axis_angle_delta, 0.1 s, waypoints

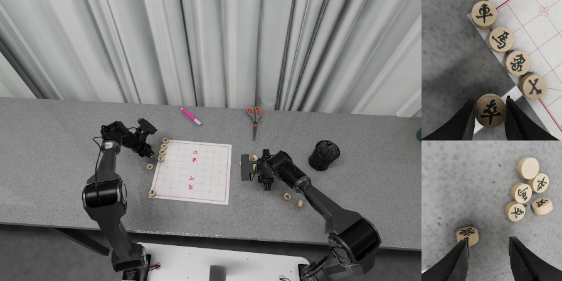R 316 -127 74, 31 1 -95, 95 3 31, 36. L 405 330 44, 24 -26 -94, -64 -77 5, 25. Camera -116 43 905, 56 3 -82, 6 -100 0

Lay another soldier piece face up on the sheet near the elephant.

right position: -0.8 -1.5 -0.8; rotation: -0.80 0.58 -0.18 4.9; gripper: 3.6
left position: 0.5 0.9 0.7; rotation: 0.75 -0.65 0.05 3.4; gripper: 1.8
